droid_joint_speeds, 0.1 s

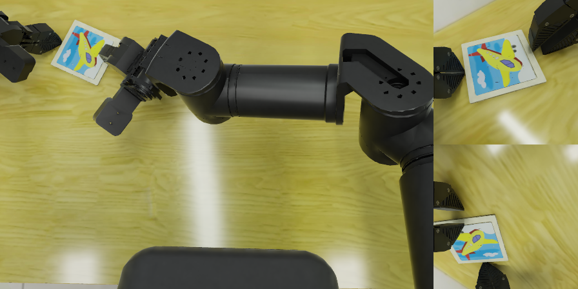R joints -71 -7 101 -83 14 25 41, 468 219 19, 34 46 -82, 44 69 57, 19. L joints -37 56 -32 -68 -33 -43 -55, 517 353 14, 37 -33 -87, -65 58 -50, 0. Camera 152 -7 857, 17 2 -99, 1 -100 -2

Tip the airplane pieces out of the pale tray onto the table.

[0.00, 0.00, 0.00, 0.00, 0.00, 0.00, 0.00, 0.82, 0.12, 0.03, 0.03, -0.21, 0.04, 0.14, -0.03, 1.00]
